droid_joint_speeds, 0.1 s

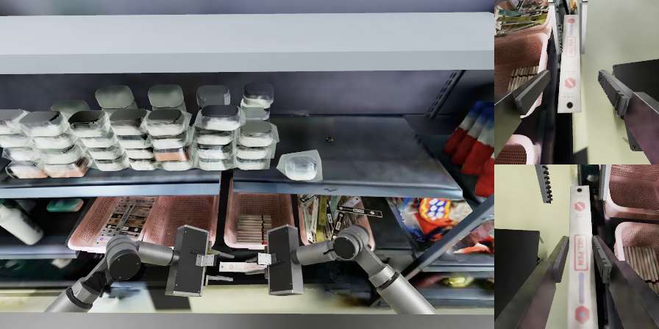R joints 121 -81 -128 -79 54 67 -61, 423 -2 167, 16 66 -73, 98 -2 19, 25. L joints -87 -85 130 -111 -32 68 58, 416 58 178, 13 -72 -68, -98 2 -22, 54. Torso joints 666. Base. Camera 141 0 871, 71 1 -70, 1 -100 0

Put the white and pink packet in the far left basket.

[0.00, 0.00, 0.00, 0.00, 0.00, 0.00, 0.00, 0.84, -0.02, -0.02, 0.00, 0.10, -0.01, -0.05, 0.04, 0.42, 0.000, 0.000, 0.000, 0.00]
